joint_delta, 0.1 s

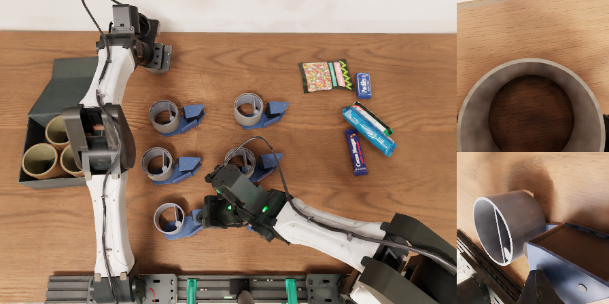R joints 54 96 42 2 -28 59, 162 97 64, -5 70 -71, 4 -71 -71, 0. L joints 1 153 136 -39 9 11, 642 247 41, 55 -13 -83, -21 -98 2, 90. Camera 77 38 777, 33 -1 -94, -1 -100 1

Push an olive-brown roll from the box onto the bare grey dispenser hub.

R501509496491504498501 L504508616421507507499
